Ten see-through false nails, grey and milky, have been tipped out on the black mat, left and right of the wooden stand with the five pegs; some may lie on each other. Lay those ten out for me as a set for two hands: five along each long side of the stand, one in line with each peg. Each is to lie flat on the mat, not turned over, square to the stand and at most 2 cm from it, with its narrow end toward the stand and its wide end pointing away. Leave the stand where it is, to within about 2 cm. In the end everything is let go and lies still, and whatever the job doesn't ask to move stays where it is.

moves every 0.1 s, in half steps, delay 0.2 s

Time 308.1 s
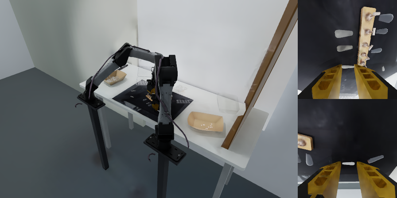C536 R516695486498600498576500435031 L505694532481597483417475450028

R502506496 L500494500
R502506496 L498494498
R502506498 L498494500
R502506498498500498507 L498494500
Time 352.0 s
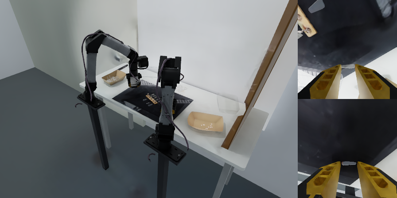C536 R528695479499600497599501483036 L475685541500600501402500482029

R498506498 L557480439507468484500
R498506498 L559490445507466482500
R500506498 L560500455507466482500
R500506498 L548508466505468486500
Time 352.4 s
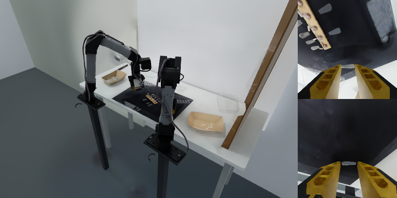C536 R528695479498600497599501483036 L481683530505600503404505472029

R498506498 L541506474505472486500
R500506498 L531508486505474486500
R498506498 L520512497505476486500
R500506498 L506518502503480490500
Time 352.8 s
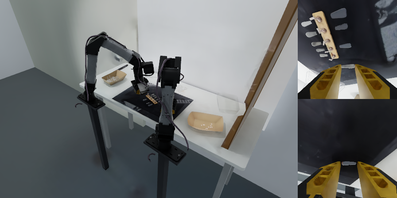C536 R528695479498600497599501483036 L487686523511599507409513461029

R500506498 L496520502504482494500
R498506498 L498516502504486494500
R498506498 L500510502504488494500
R500506498 L500510502502492496500
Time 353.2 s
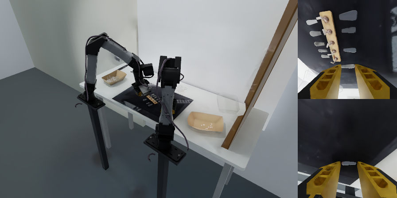C536 R528695479498600497599501483036 L489689523516598509414518452029

R500506498 L502510502502494498500
R500506498 L502506500
R500506498 L502504500
R498506498
